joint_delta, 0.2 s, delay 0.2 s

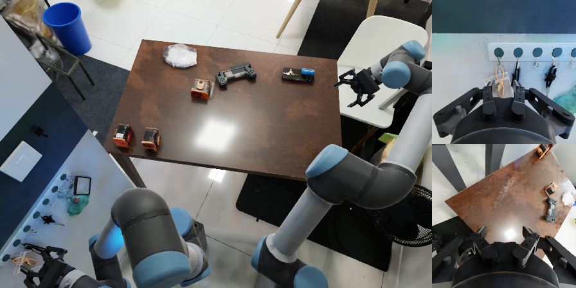R joints -191 -53 47 -68 -68 -169, 709 -158 253, -17 42 -89, 45 84 31, 85. L joints -43 -84 143 -224 -136 10, -291 579 256, 0 99 -17, 100 0 0, 45. Camera -133 31 1195, 41 18 -89, 40 -91 0

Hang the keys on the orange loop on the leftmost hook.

R500500500500500500501 L518494505505483507501
